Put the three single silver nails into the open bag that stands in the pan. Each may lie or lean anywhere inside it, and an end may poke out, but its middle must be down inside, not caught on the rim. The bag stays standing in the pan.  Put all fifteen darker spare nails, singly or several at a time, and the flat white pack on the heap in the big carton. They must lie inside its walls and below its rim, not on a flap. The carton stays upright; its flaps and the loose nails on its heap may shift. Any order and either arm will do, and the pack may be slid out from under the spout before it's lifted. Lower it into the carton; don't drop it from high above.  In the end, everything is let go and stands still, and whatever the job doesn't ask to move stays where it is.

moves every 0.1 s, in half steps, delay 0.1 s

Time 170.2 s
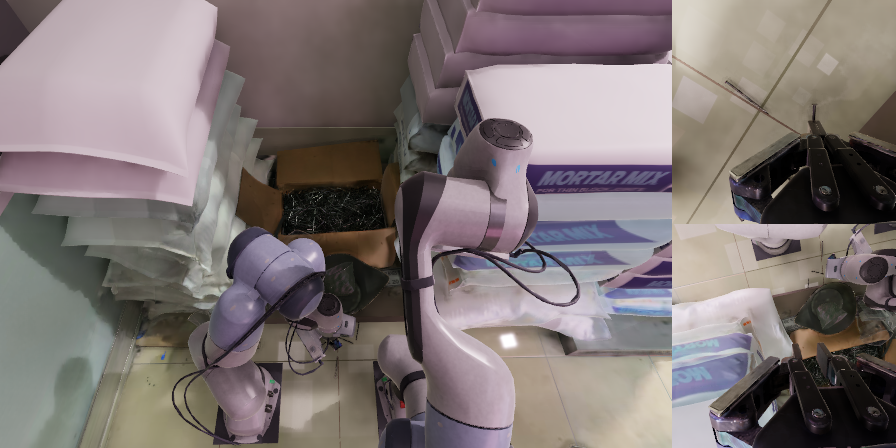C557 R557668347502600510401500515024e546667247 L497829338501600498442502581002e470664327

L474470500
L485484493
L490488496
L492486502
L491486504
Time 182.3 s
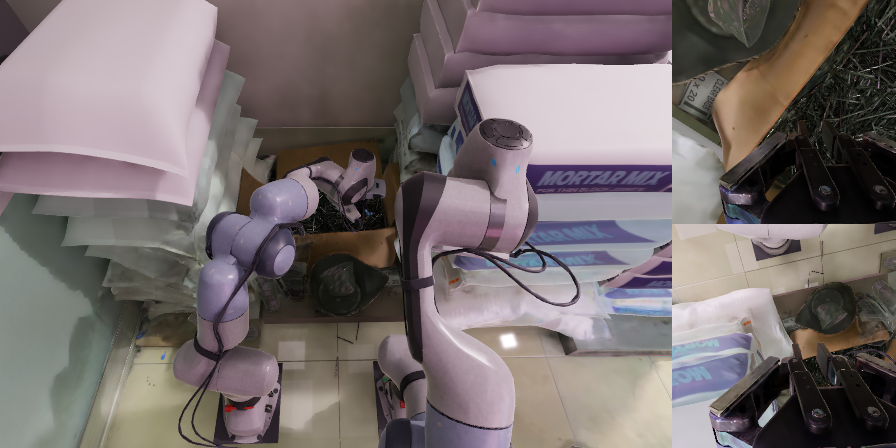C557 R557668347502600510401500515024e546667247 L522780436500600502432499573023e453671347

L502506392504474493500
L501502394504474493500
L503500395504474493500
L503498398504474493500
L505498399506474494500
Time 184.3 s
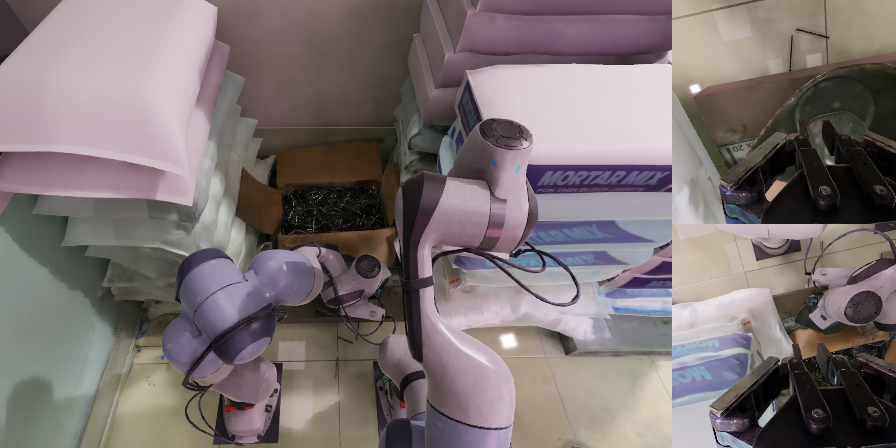C557 R557668347502600510401500515024e546667247 L524793362501599514401499512023e452650305

L515534431509486496500
L517546440507492497500
L521556445503496495500
L527574453
L533590464494502494500
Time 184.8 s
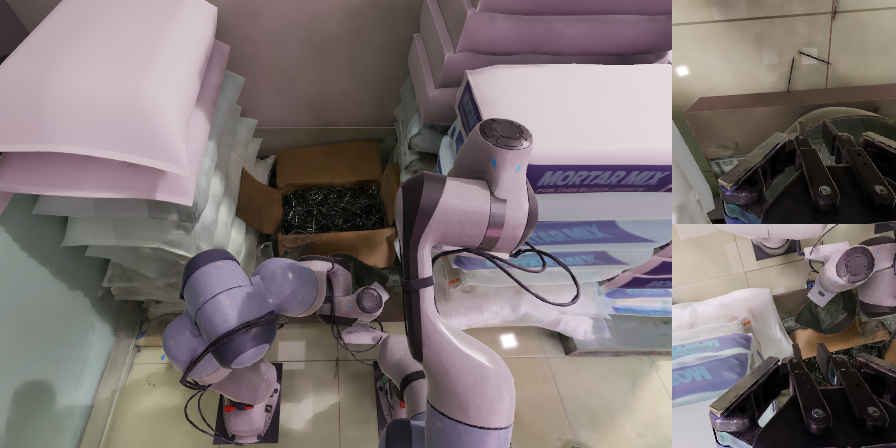C557 R557668347502600510401500515024e546667247 L522800349498598522400498503023e454651306

L534598472492502495500
L537606486490502496500
L540608497492500497500
L542602505495500497500
L541602510
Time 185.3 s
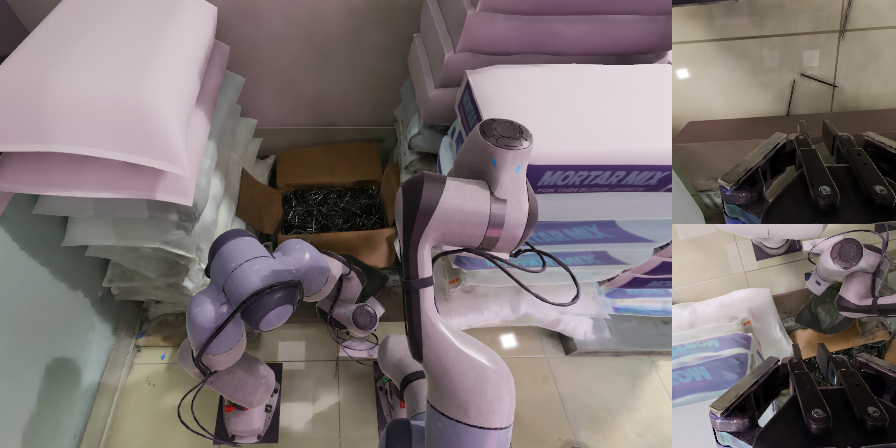C557 R557668347502600510401500515024e546667247 L521817344499598521400498503023e461658322

L541596514
L540584516
L537574516
L537562516
L534552517
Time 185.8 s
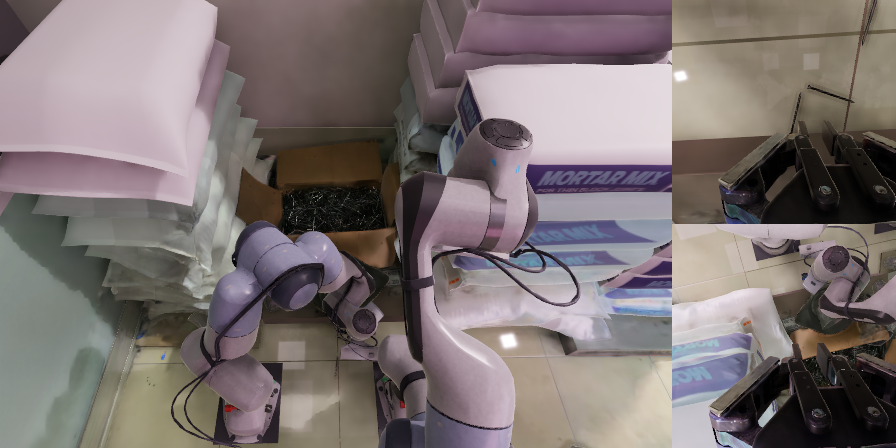C557 R557668347502600510401500515024e546667247 L522831345499598519400498502023e471668334

L533544516
L530532512
L529528511
L529528511
L527530513
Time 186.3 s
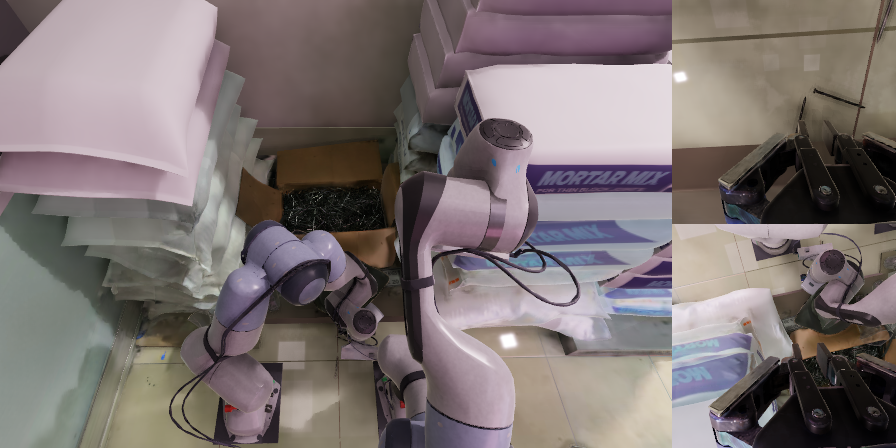C557 R557668347502600510401500515024e546667247 L523836346499598519400499502023e474673338

L527532513
L526534512
L527530510
L525524509
L525518509
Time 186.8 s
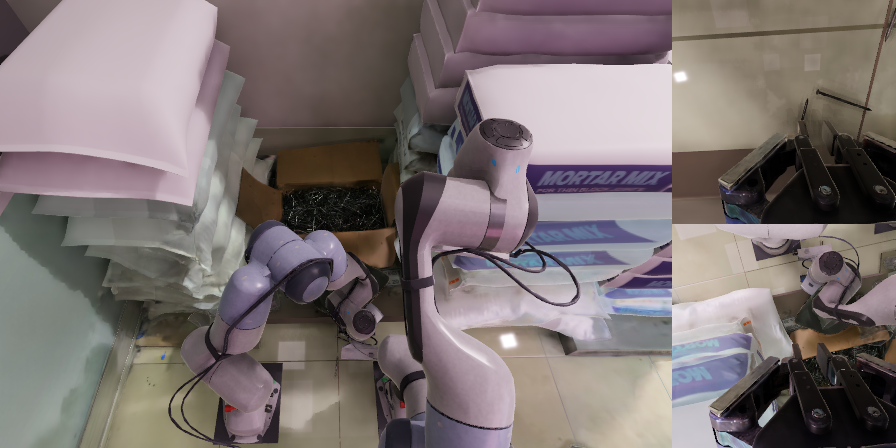C557 R557668347502600510401500515024e546667247 L523839347499598519400499502023e475675340

L525514509
L525512509
L525512509
L522512507
L515512502
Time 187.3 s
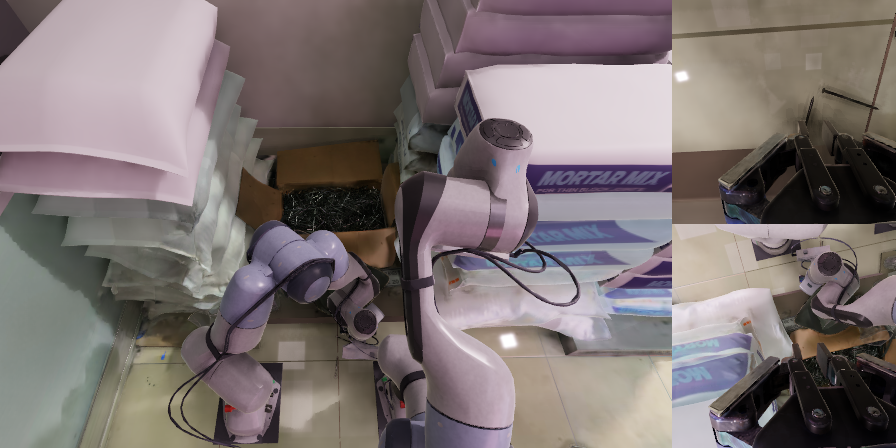C557 R557668347502600510401500515024e546667247 L525840347500598519400500502023e476676340

L507508500
L500504500
hold
L497496501
L499494502
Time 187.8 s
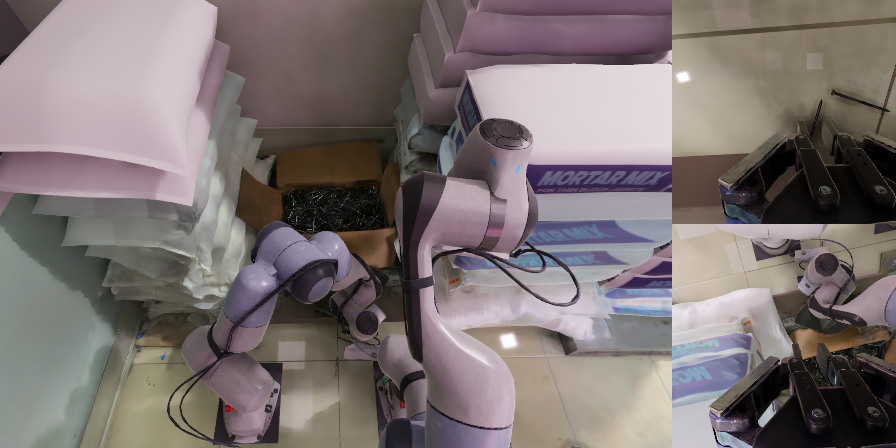C557 R557668347502600510401500515024e546667247 L526842348500598519400500503023e478678341

L500494500
L500494500
L500494500
L500494500
L499494502
L499494502
L499494502
L499494502
L499494502
L497496501
L497496498
L497498498
L495498497
L495500497
L490500494
L485500490
L490504494
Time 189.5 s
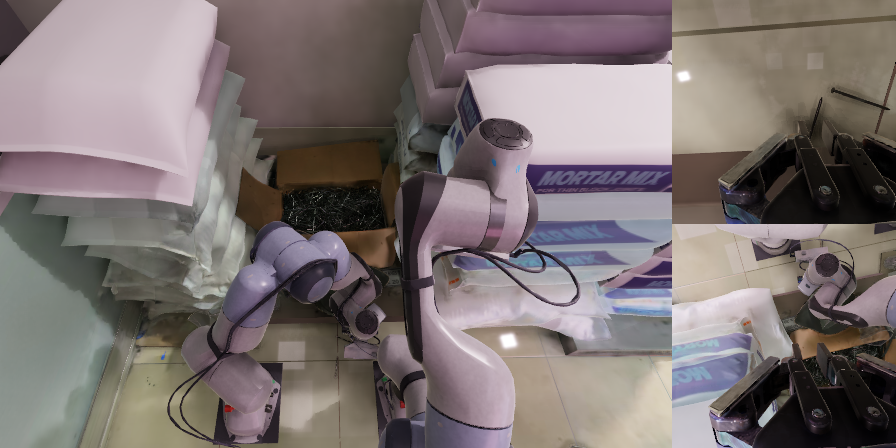C557 R557668347502600510401500515024e546667247 L526842348501598519400500503023e477678341

L494508498
L499508502
L501512503
L501514503
L501516503
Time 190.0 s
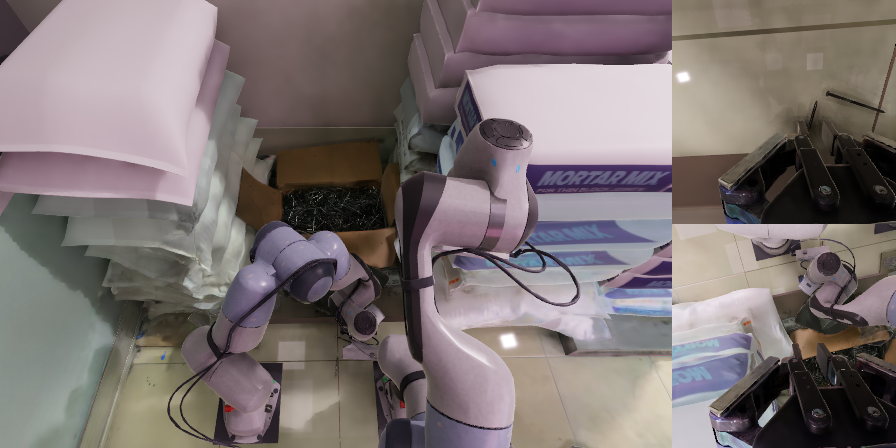C557 R557668347502600510401500515024e546667247 L525842347501598519400500503023e477678341

L501518503
L501520503
L501520503
L501522503
L501522503
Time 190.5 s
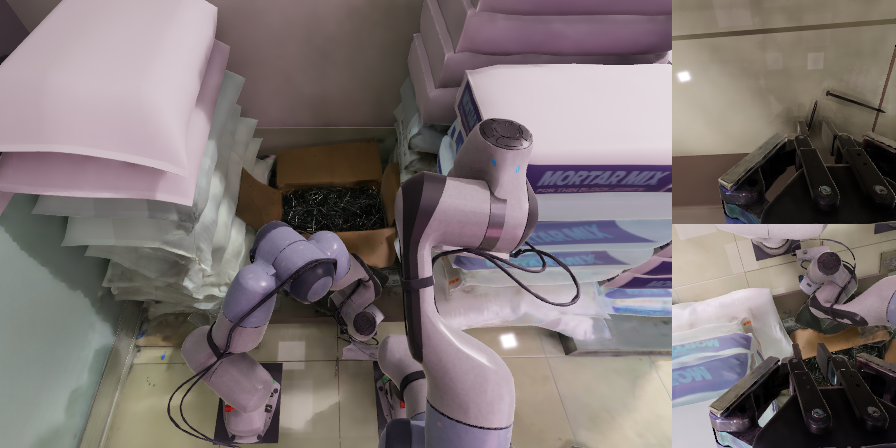C557 R557668347502600510401500515024e546667247 L525842347501598520400500503023e477678341

L501522503
L501522503
L501522503
L502520504
L505518503
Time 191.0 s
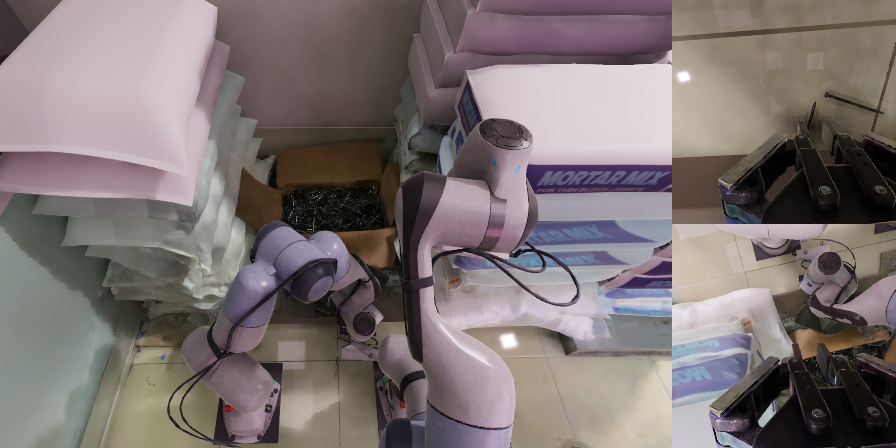C557 R557668347502600510401500515024e546667247 L524843347501598519400500503023e477678342

L507512504
L507506504
L503504502
hold
hold
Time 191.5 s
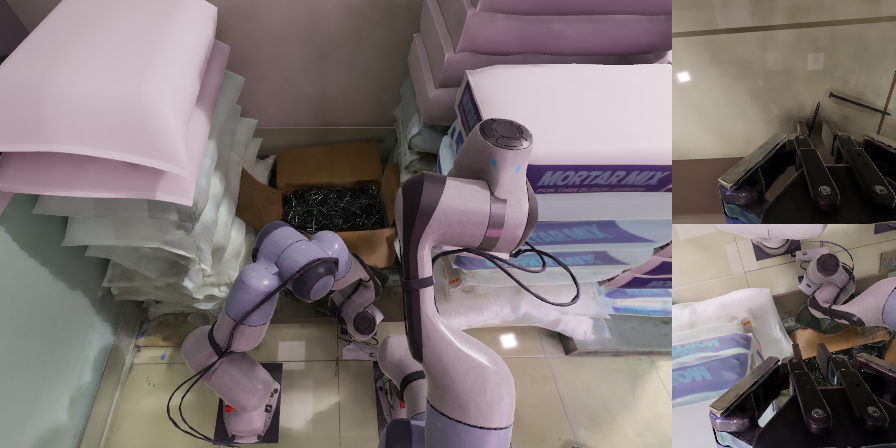C557 R557668347502600510401500515024e546667247 L525844348501598519400500503023e478680343

hold
L501504498499502502476
L499504497499502502476
L499504497499502502478
L498504496499502502495
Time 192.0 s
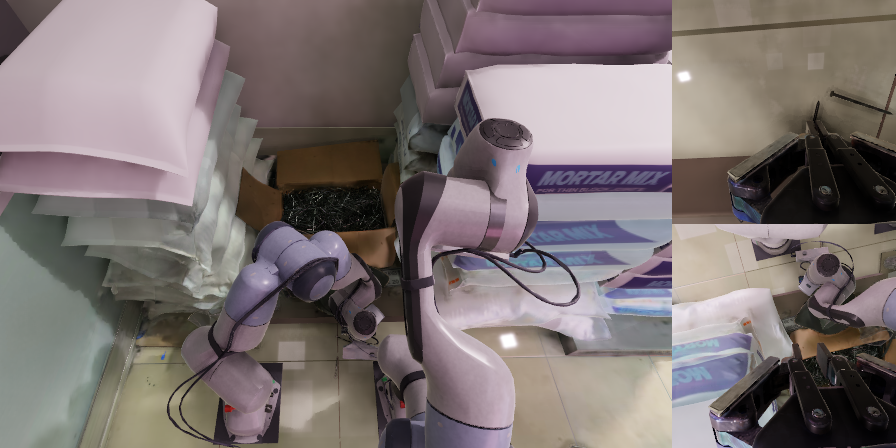C557 R557668347502600510401500515024e546667247 L525844348501598519400501503004e478680343

L497504498
L497504498
L497504498
L497504498
L497504498
L497504498
L497504498
L497504498
L497502498
L498502496
L497502498
L499488494
L498474492
L498432485
L496390476
L493362474
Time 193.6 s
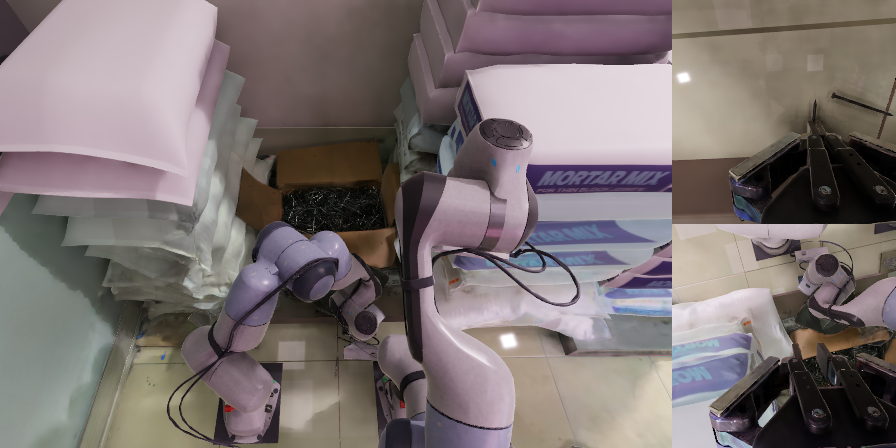C557 R557668347502600510401500515024e546667247 L526843347500598518400500502002e477679341

L482348477
L471376486
L465414492
L464448494
L469470492
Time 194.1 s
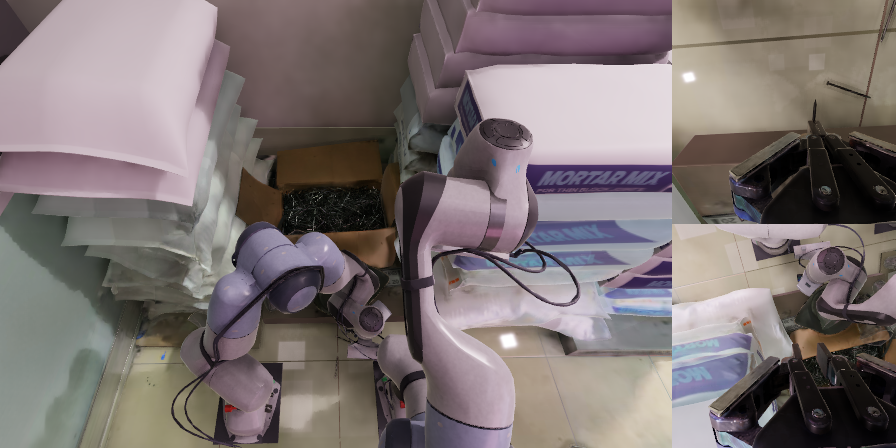C557 R557668347502600510401500515024e546667247 L528826345502598519400501503002e470667332

L475480491
L480480494
L483478496
L491478499
L496482500
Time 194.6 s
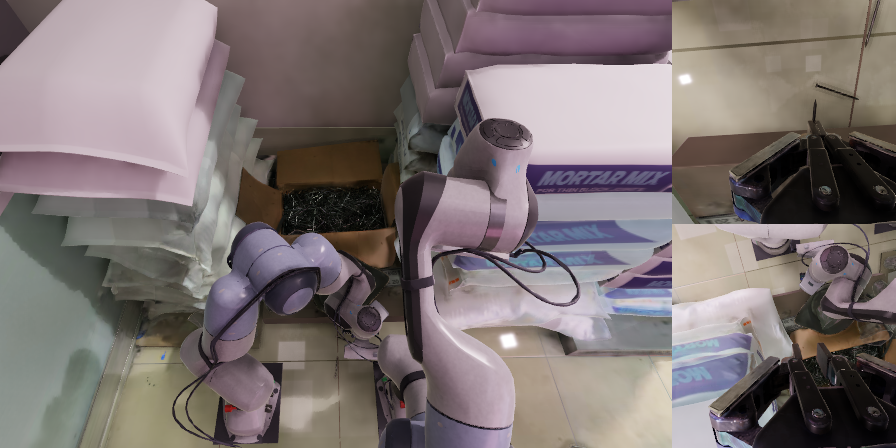C557 R557668347502600510401500515024e546667247 L525825344500598518400499503002e468665331

L500488500
L501496498
hold
L504506498
L503506499
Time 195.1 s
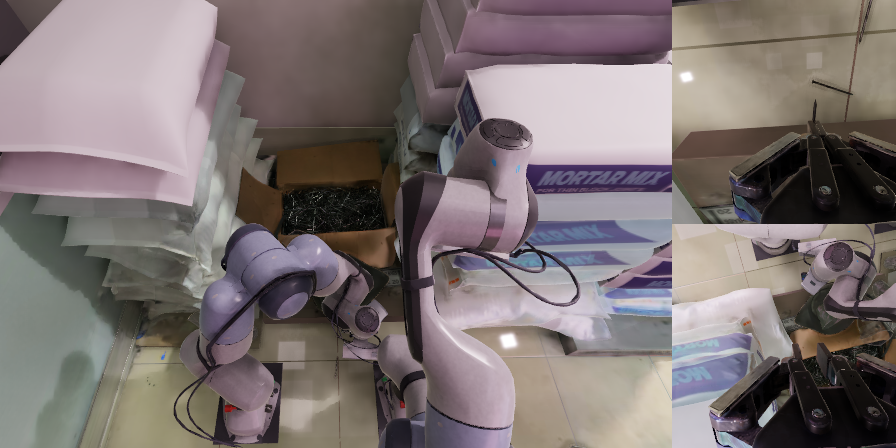C557 R557668347502600510401500515024e546667247 L524822344501598519400500504002e467662328

L503506499
L503506499
L503506499
L503506499
L503506499
L503506499
L503506499
L504506500
L504506500
L505504503
L505502503
L505502503
hold
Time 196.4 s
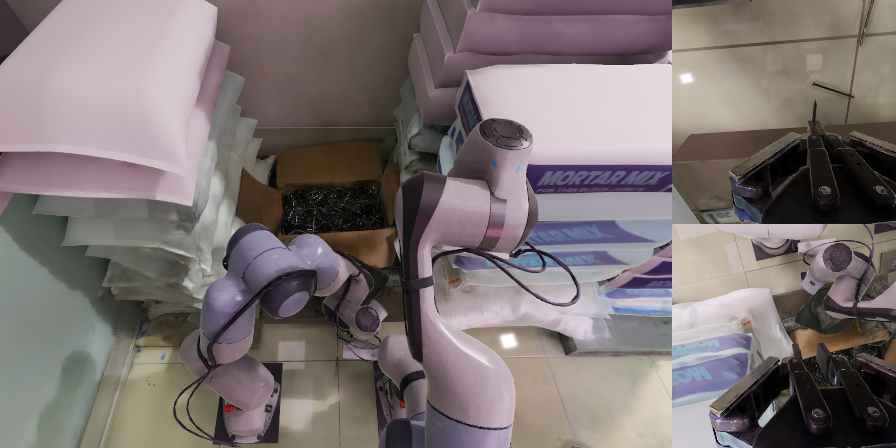C557 R557668347502600510401500515024e546667247 L525823343500598519400500504002e467663329

hold
hold
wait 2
L499464494
L499430490
L497386486
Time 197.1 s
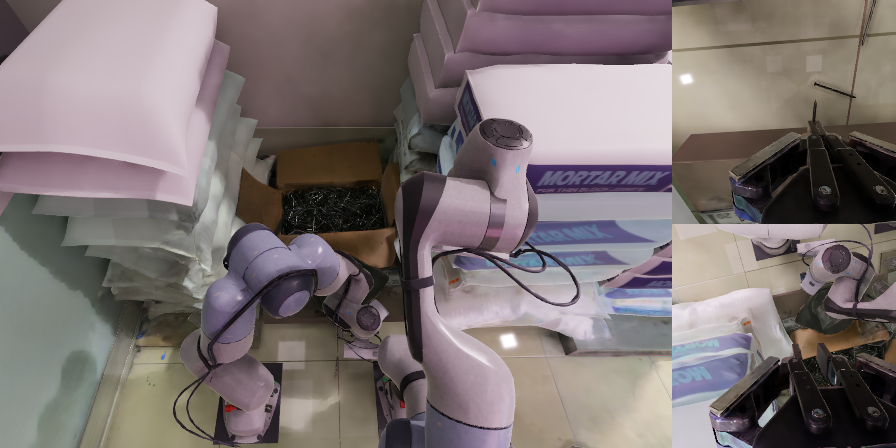C557 R557668347502600510401500515024e546667247 L526823343500599517400500503002e466662327

L487350487506500499498
L469330504512500500498
L453368515517500504498e414430315
L443370526518500505498e413448305
L447378549516498505498
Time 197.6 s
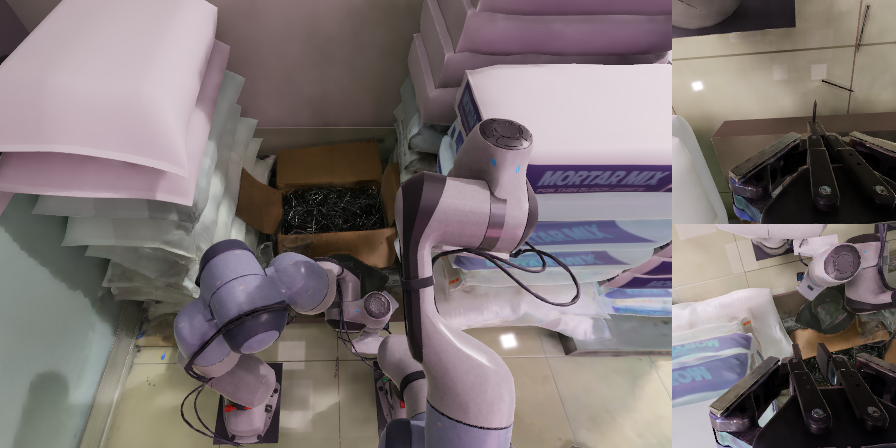C557 R557668347502600510401500515024e546667247 L531802341503599513400503504002e457653309

L455380571513500506498
L461402587511498505498
L468428591507498504498
L476450589
L482470588
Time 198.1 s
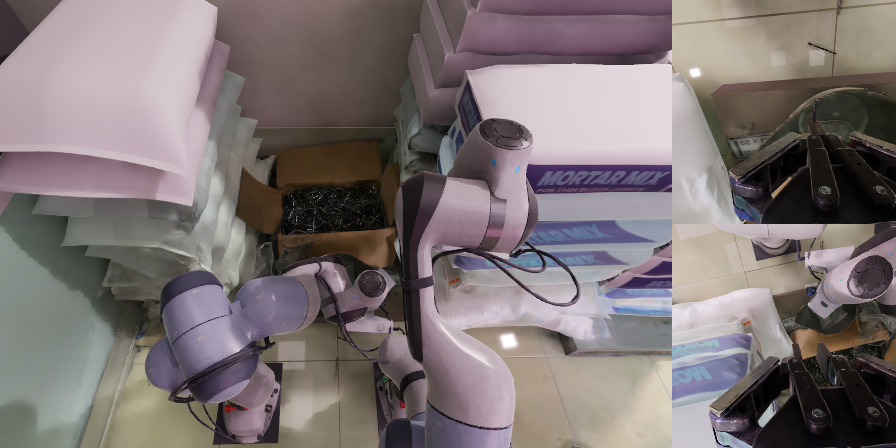C557 R557668347502600510401500515024e546667247 L526784355503598519400502504002e447649292

L484482592
L488492594
L490500598498498506498
L492502602498500506498
L492504602498500506498
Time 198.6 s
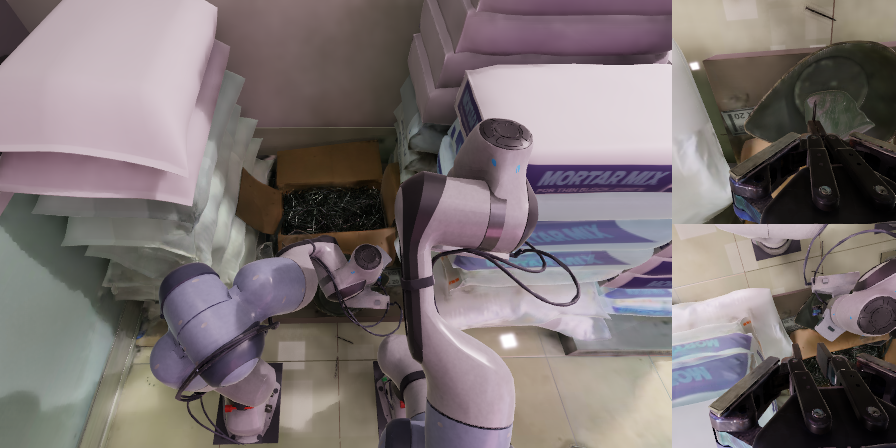C557 R557668347502600510401500515024e546667247 L524779372503598520400503503002e448649298

L492502602497500505498
L491502603498500506498
L492500602498500506498
L492500602498500506498
L494498603498500506498
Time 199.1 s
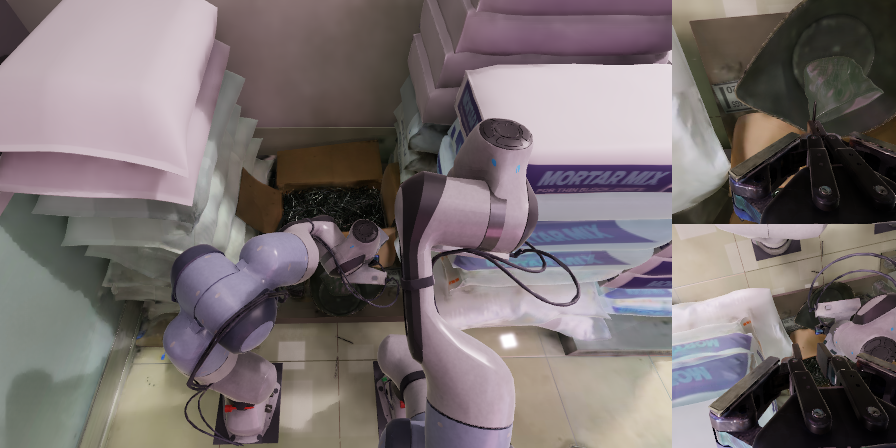C557 R557668347502600510401500515024e546667247 L524779390503598520400503503002e450651310

L494498603498500506498
L493498604498500506498
L493498604498500506498
L494498603498500506498
L494498603
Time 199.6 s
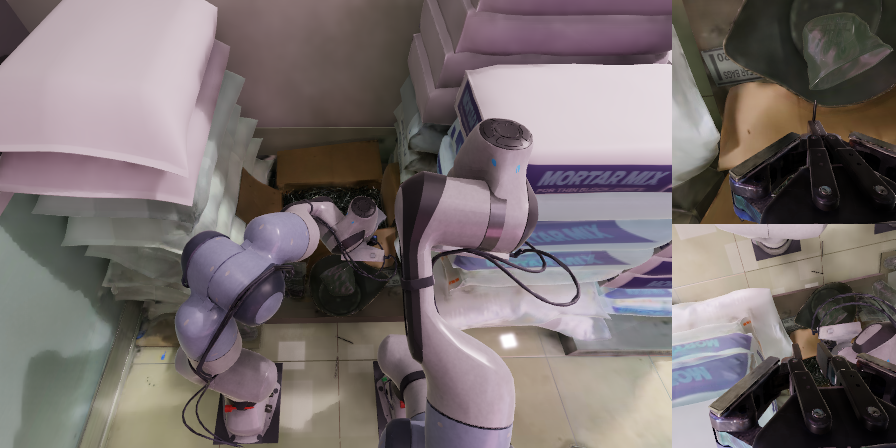C557 R557668347502600510401500515024e546667247 L523778408503598519400502503002e452655321

L496498604
L496496604
L494498606
L494498606
L494498606
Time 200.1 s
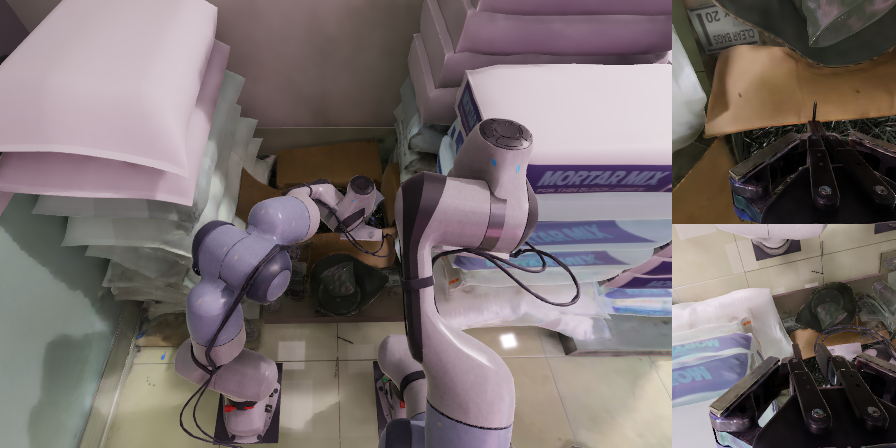C557 R557668347502600510401500515024e546667247 L522778426503598519400502503002e454660333

L496510604
L496520604
L496530599
L495548589
L497560579
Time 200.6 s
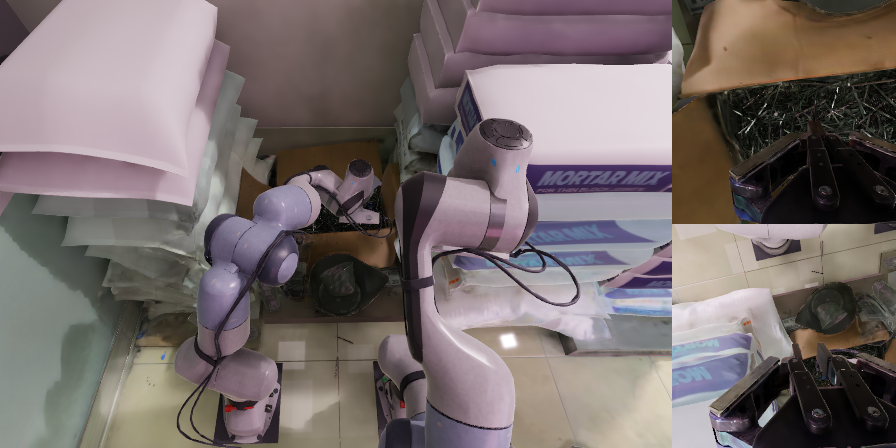C557 R557668347502600510401500515024e546667247 L522781444502598519400502503002e456669344

L498556563
L499556547
L500550533
L502542527
L502534523
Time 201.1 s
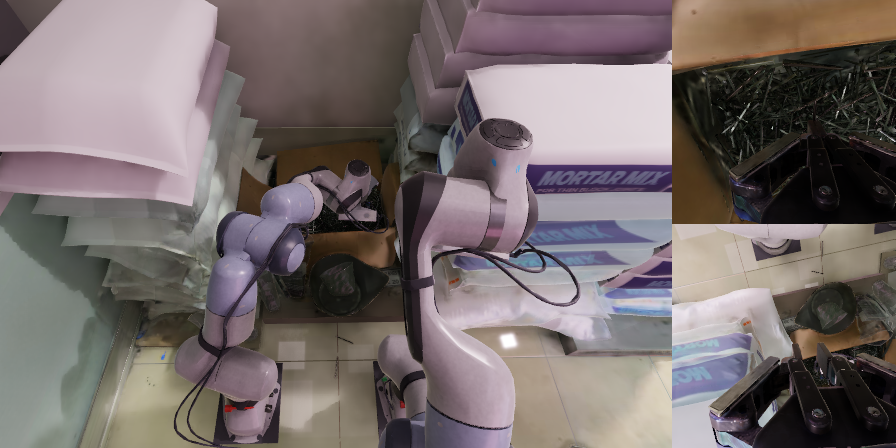C557 R557668347502600510401500515024e546667247 L521793452502599517400501503002e458678353

L502526520
L503514518
L502510515
L502508515
L501510513
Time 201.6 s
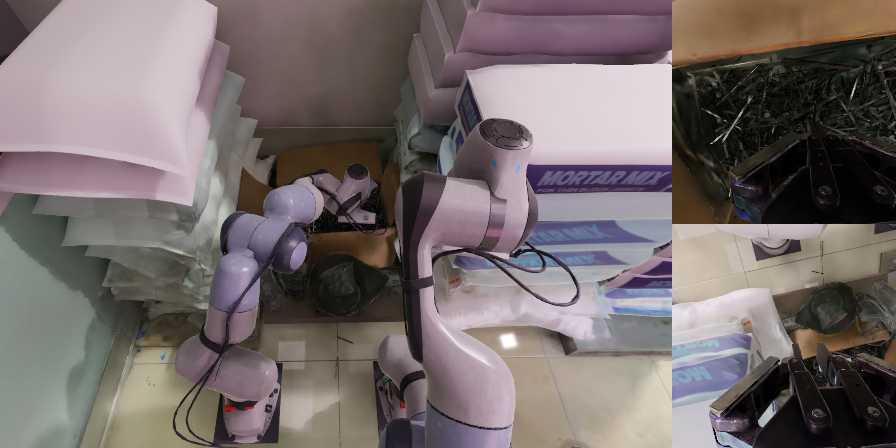C557 R557668347502600510401500515024e546667247 L521799453502599517400501503002e459682356

L501512513
L501514513
L501510513
L501504513
L501498513
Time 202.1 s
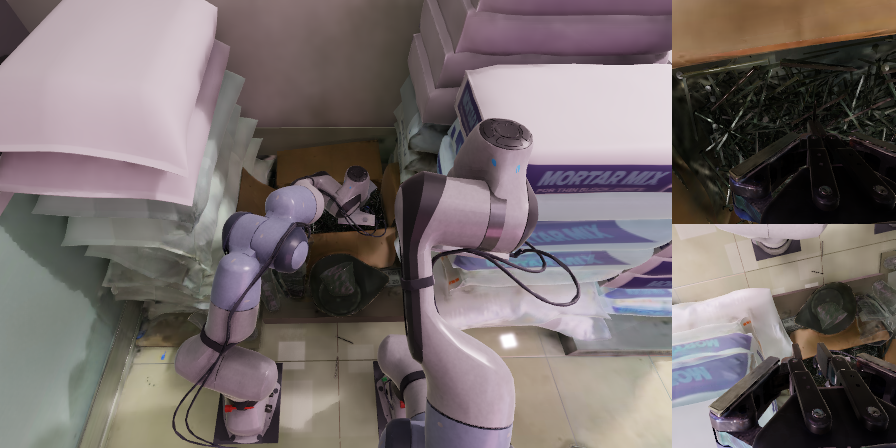C557 R557668347502600510401500515024e546667247 L521802454502599517400501504002e459683357

L502494511
L502494508
L501496506
L500500500
hold
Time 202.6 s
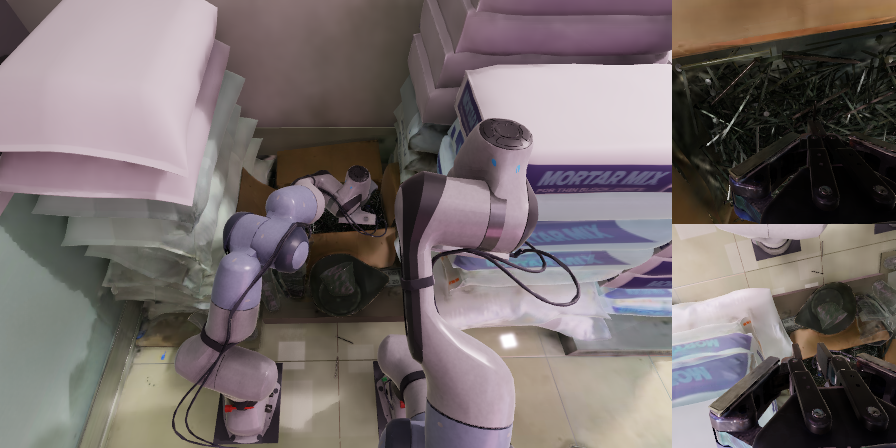C557 R557668347502600510401500515024e546667247 L521801455501598519400500504002e459684357

L497502498
L497502498
hold
hold
hold
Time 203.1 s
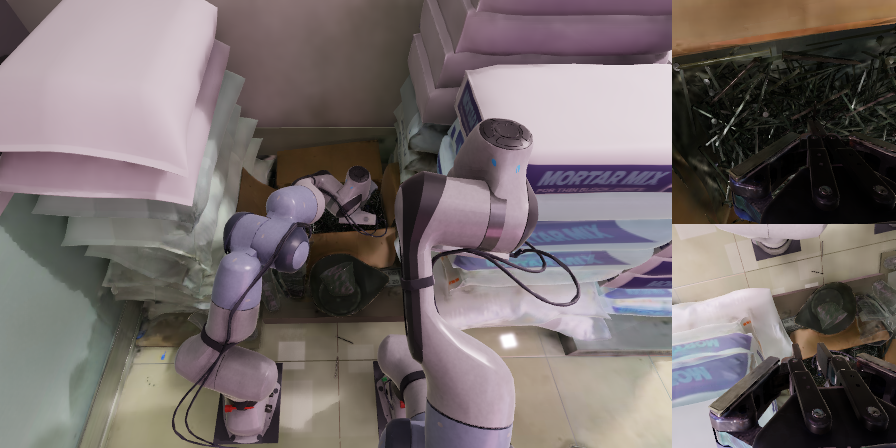C557 R557668347502600510401500515024e546667247 L521801455500598519400500503002e459684357

hold
L500498500500500500516
L501498498500500500516
L501498498500500500516
hold
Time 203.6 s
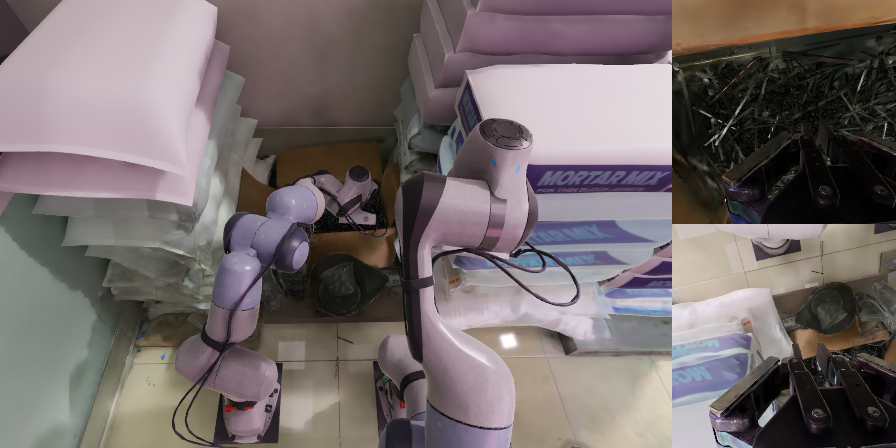C557 R557668347502600510401500515024e546667247 L521801455500598519400500503017e459684357

hold
hold
hold
hold
hold
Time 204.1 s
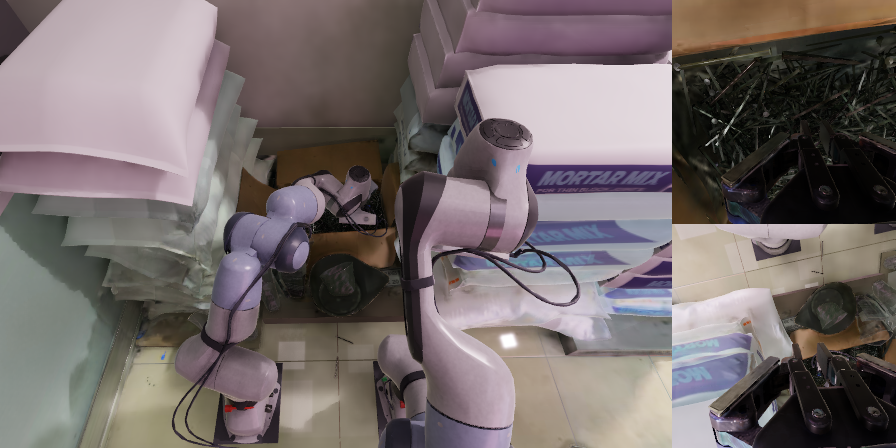C557 R557668347502600510401500515024e546667247 L521801455500598519400500503018e459684357

hold
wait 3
L499464497
L499430494
L497394475
L494370454
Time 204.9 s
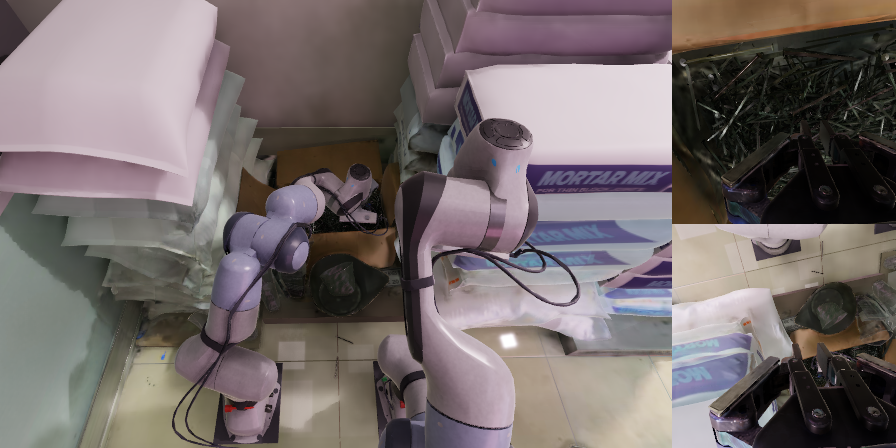C557 R557668347502600510401500515024e546667247 L522797456500598519400499503018e459682356

L487388423494502498500
L479418399488502497500
L475450387486502496500
L473482383483502496500
L472502380482504495500
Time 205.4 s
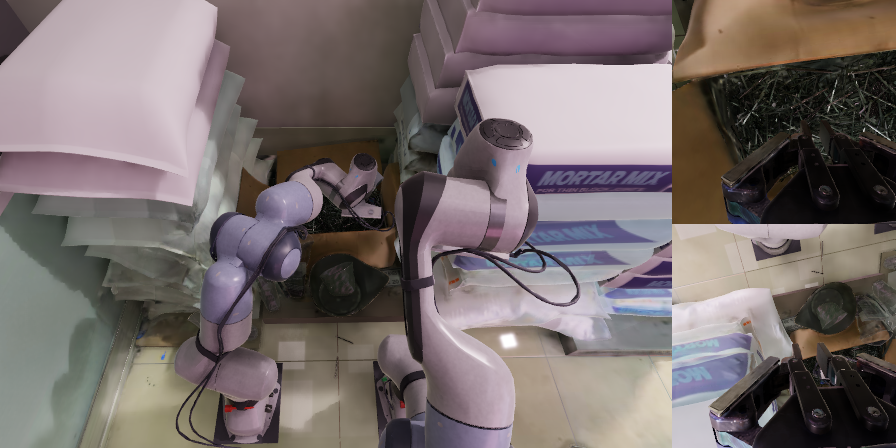C557 R557668347502600510401500515024e546667247 L522779446499599517400498503018e456671346

L474510381482504495500
L474512381482506495500
L475510382482506495500
L474508384484506495500
L474506384484506495500
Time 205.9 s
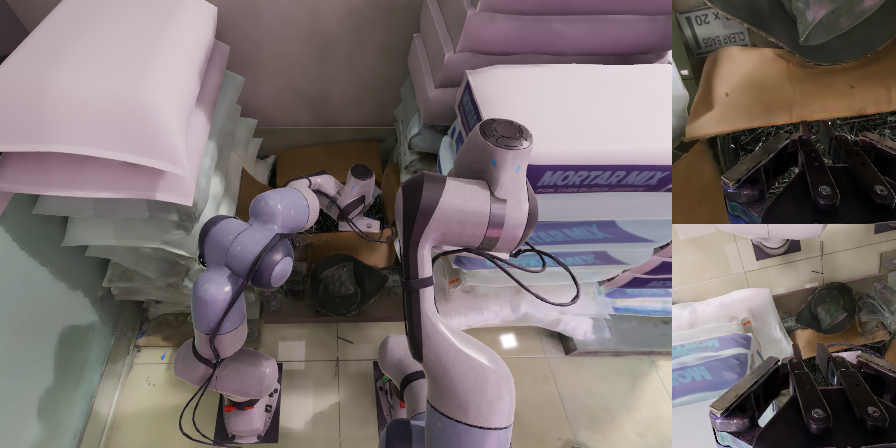C557 R557668347502600510401500515024e546667247 L520782427499600507400499503018e453664339

L474506384484506495500
L474504388484504495500
L474506388484504495500
L471506389486504496500
L471506389486504496500
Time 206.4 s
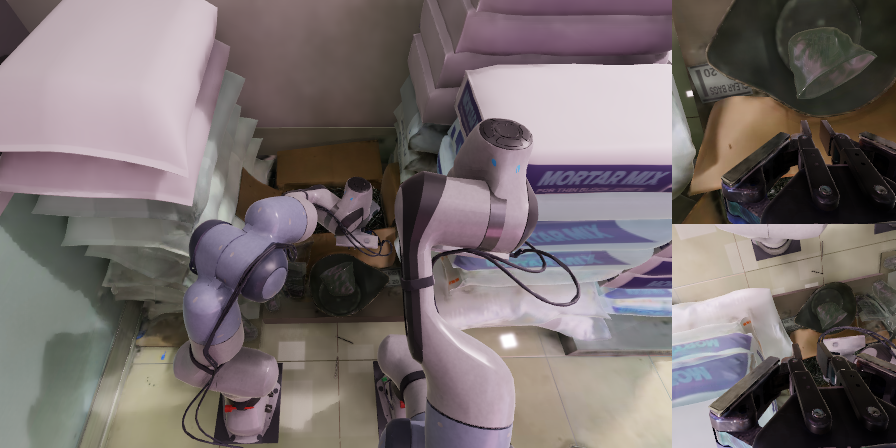C557 R557668347502600510401500515024e546667247 L518784408500600497400500505018e452659331

L471504389486504496500
L471504389486504496500
L470504391486504496500
L469504392486504496500
L469504392486504496500
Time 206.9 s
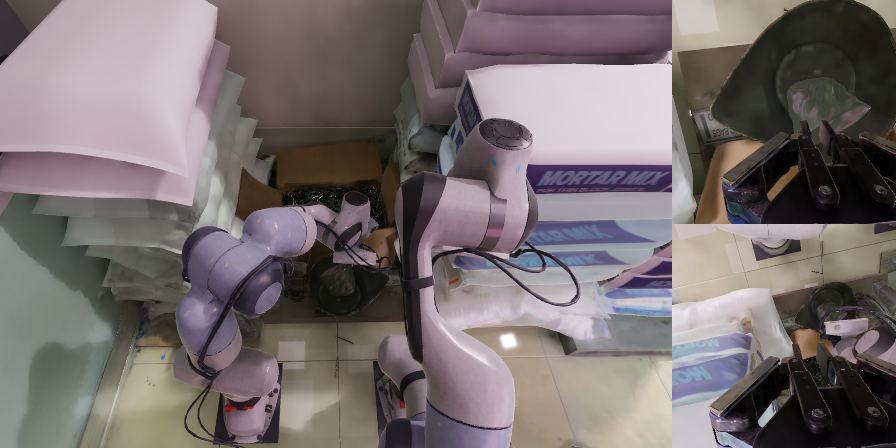C557 R557668347502600510401500515024e546667247 L516787389500599487400501506018e451655324

L469504395488504497500
L468508397488502497500
L468512397488502497500
L469514400489502495500
L471518401489502495500
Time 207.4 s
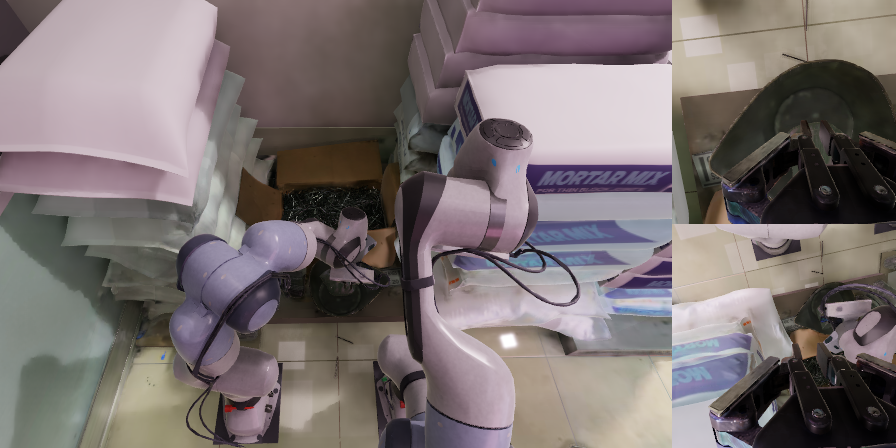C557 R557668347502600510401500515024e546667247 L514790371499597477400501507018e451653317

L471522401489502495500
L473524405489502495500
L475530408493502496500
L478536412
L478540415
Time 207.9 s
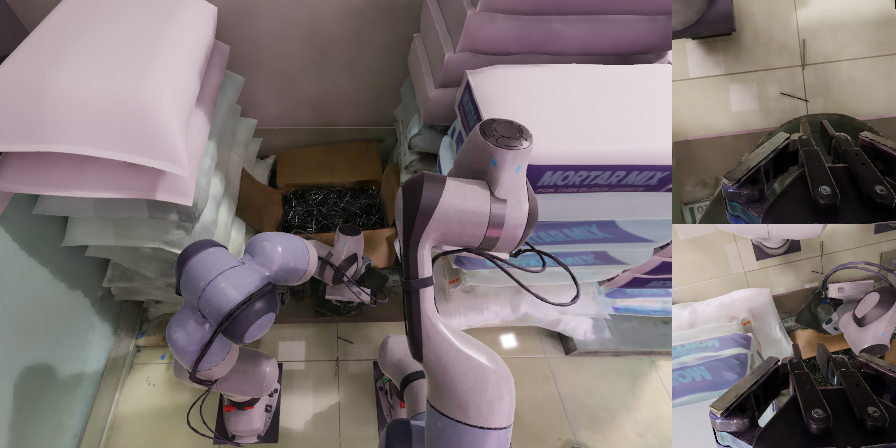C557 R557668347502600510401500515024e546667247 L511796353499595467400502508018e451652312

L477544417
L475548420505500496500
L473548426505500496500
L474554429
L477560431
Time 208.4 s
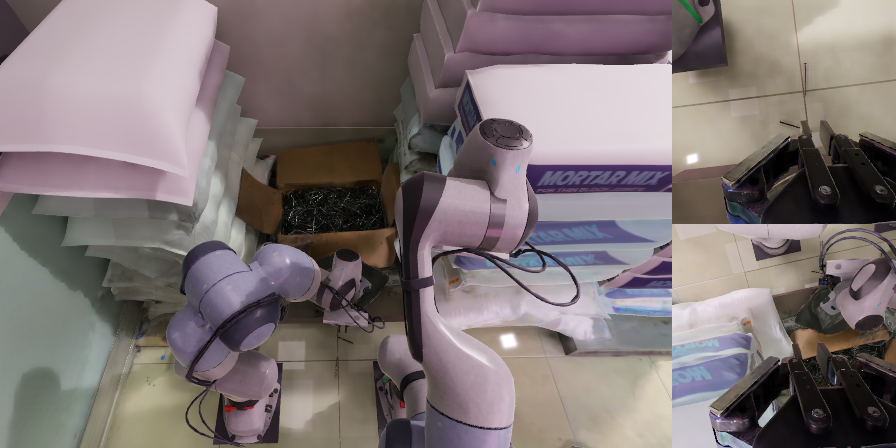C557 R557668347502600510401500515024e546667247 L509804337499594467400502509018e453652311

L480566431
L482574432501498498500
L484580433
L487582435
L488590445506498499500
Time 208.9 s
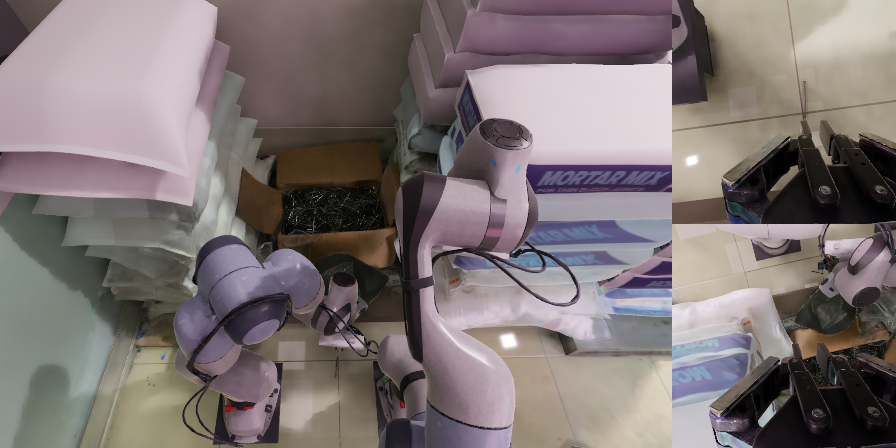C557 R557668347501600510401500515024e546667247 L507815324499595468401502510018e457654316

L486594455514498500500
L484582469514498500500e576550548
L483574478517498499500
L484562488519498500500
L483554496521496501500
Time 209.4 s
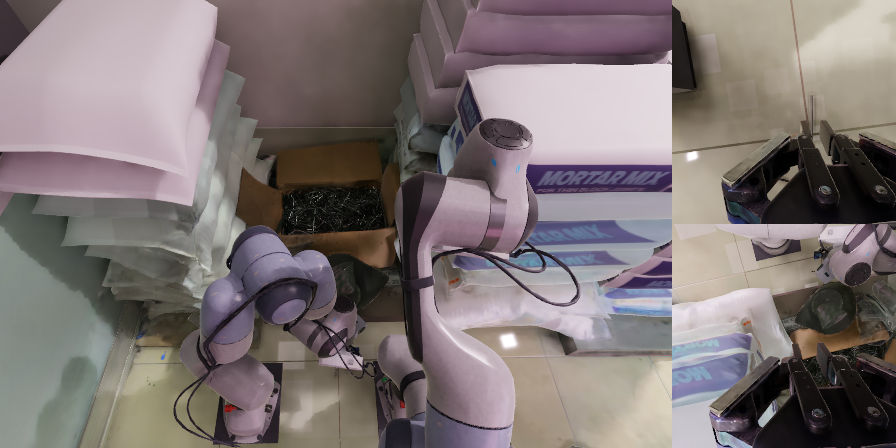C557 R557668347501600510401500515024e546667247 L507830316499597475401502511018e469663326

L483544501518496502500
L483538504516496501500
L487526509512496500500
L488522511512494500500
L489520514512494500500
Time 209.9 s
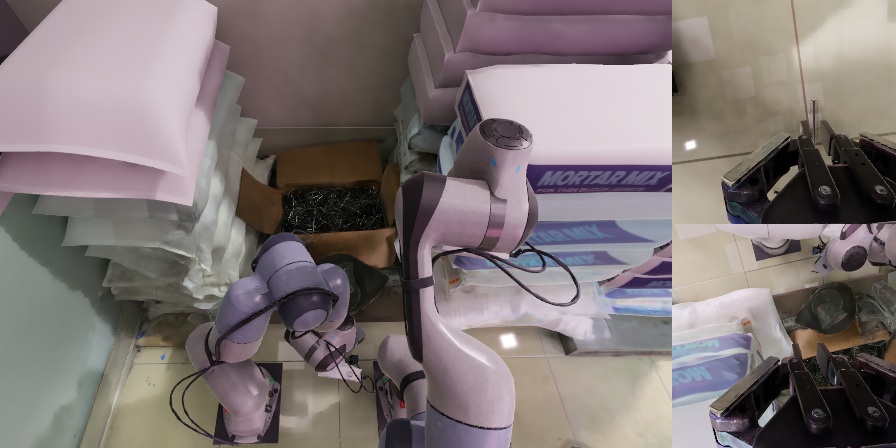C557 R557668347501600510401500515024e546667247 L507837314499598482401501511018e480669325

L489522514512494500500
L488524511512496500500
L486524510512496500500
L486520510510496499500
L485514512507496500500
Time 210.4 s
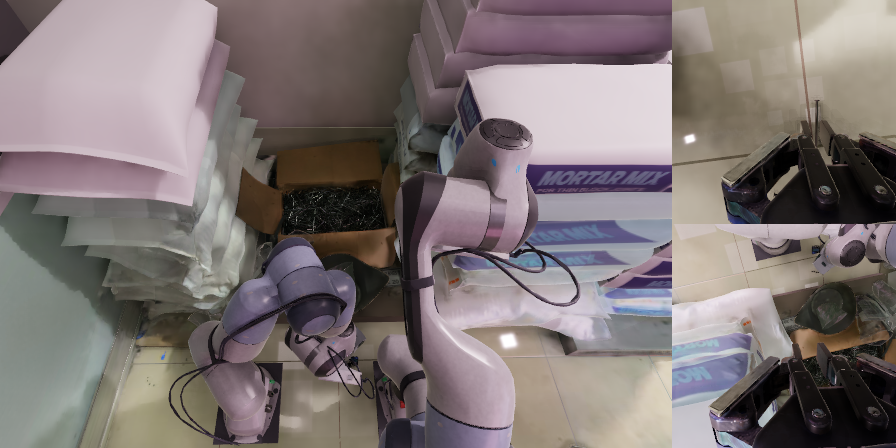C557 R557668347501600510401500515024e546667247 L507840314499599487401500511018e484672324

L487508513506496502500
L486504515506496502500
L488502516506496502500
L485502512504496500500
L488500511
